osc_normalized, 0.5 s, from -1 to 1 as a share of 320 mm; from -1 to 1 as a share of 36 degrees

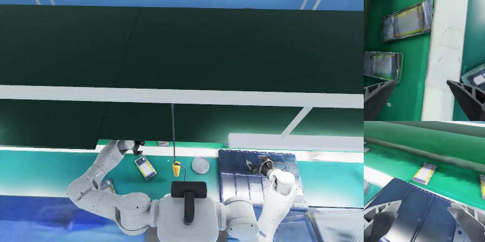R 362 -405 151, 76 32 -56, 40 -92 3, 79. L 484 317 61, 42 -24 -87, -91 -12 -41, 78. Camera -121 19 1244, 57 2 -82, 4 -100 0

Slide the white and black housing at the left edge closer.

[0.000, 0.000, 0.000, 0.000, 0.000, 0.000, -1.00, -0.153, -0.010, -0.044, -0.351, 0.400, 0.265, -0.99]
